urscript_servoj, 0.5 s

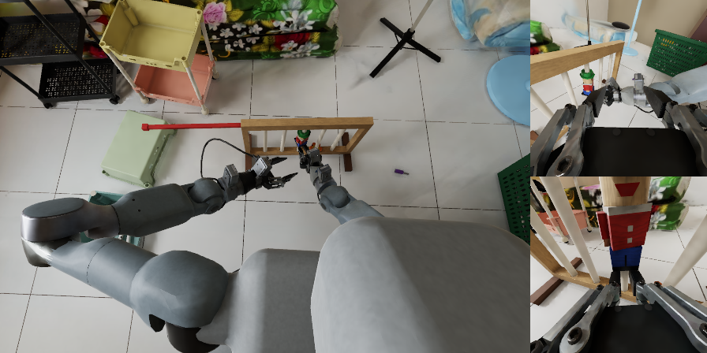R joints -51 71 -24 66 29 9 15, 536 -5 101, 84 38 -40, 41 -91 0, 15. L joints 19 -22 68 -110 -61 -18 6, 371 48 307, 46 -82 -33, -81 -54 22, 65. Camera 75 114 1201, 28 1 -96, 6 -100 0
servoj([-0.8899, 1.2400, -0.4231, 1.1568, 0.5125, 0.1531, 0.2547]) # right
rq_move(217) # right
servoj([0.3383, -0.3813, 1.1793, -1.9208, -1.0616, -0.3225, 0.1010]) # left
rq_move(91) # left

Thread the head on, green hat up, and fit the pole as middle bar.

servoj([-0.8902, 1.2386, -0.4245, 1.1607, 0.5148, 0.1438, 0.2567]) # right
rq_move(180) # right
servoj([0.3607, -0.3024, 1.2052, -1.9903, -0.8028, -0.2699, -0.1821]) # left
rq_move(166) # left
